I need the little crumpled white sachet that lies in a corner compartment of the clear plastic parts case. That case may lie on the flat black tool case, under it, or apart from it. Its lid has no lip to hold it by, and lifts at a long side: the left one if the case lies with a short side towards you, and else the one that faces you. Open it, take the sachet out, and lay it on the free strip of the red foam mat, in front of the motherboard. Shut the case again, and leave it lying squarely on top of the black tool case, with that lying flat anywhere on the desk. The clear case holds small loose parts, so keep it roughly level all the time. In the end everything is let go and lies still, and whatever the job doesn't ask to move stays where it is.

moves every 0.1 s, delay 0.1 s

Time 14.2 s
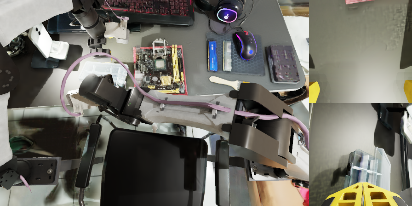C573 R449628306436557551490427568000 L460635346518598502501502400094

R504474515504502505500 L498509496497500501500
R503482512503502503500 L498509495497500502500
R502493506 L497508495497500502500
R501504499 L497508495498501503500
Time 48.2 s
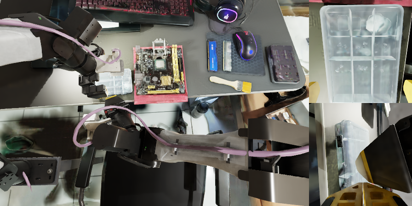C573 R465625294453538580498409542000 L460629311525597503512500401094

L498511497
L497513496
L496514495
L496516494497500502500
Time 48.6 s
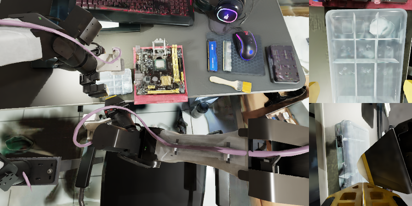C573 R465625294453538580498409542000 L460629312526597504512501401094

L495517493497500502500
L495516493497500502500
L495515493496500502500
L495514494496500502500
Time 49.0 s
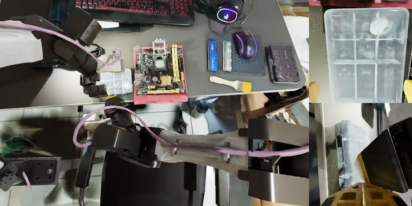C573 R465625294453538580498409542000 L460630312526596505512502401094

L496513494496500502500
L496513494496500502500
L496513493496500502500
L496511494497500502500
L498507496
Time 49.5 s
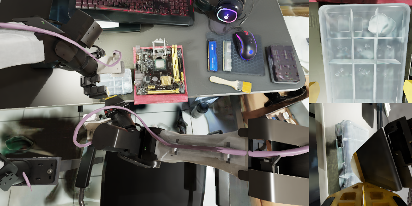C573 R465625293453538580498409542000 L460632311526597503512500401094

L497506497
L497506497
L497505498
L497504498
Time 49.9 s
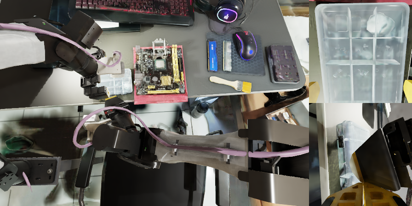C573 R465625293453538580498409542000 L460632311526597503512500401094

L497504498
L497504499
L498503499
L498503499
L497503499
L498503499
L498503499
L497503498
L497503498
R504501499500499500500 L497503499
R507503498500498499500 L498503498
R509505497500497498500 L498503498
R506502496500497498500 L497503499
